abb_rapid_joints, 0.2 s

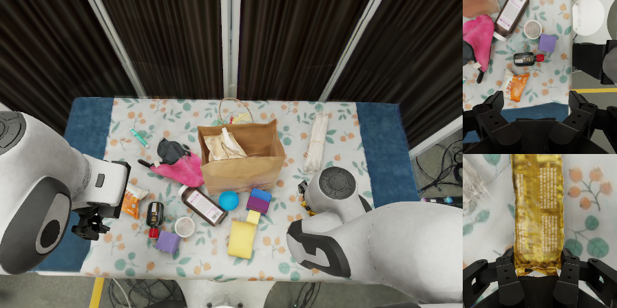R joints 12 13 -13 -154 -22 171 26, 423 -249 29, 9 -11 -99, -76 -66 0, 50. L joints -1 -39 0 -154 1 113 44, 329 246 301, -2 1 -100, -100 2 2, 85. Camera 217 -27 898, 38 4 -92, 7 -100 -2
T_ROB_R: MoveAbsJ [12.4,13.4,-12.6,-153.8,-22.3,171.3,26.0], vmax, fine, tool0;
T_ROB_R: g_MoveTo 49.8;
T_ROB_L: MoveAbsJ [-0.5,-39.4,-0.4,-153.8,0.6,112.9,44.5], vmax, fine, tool0;
T_ROB_L: g_MoveTo 85.0;

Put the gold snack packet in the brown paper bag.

T_ROB_R: MoveAbsJ [12.3,13.4,-12.6,-153.9,-22.3,171.4,25.9], vmax, fine, tool0;
T_ROB_R: g_MoveTo 49.0;
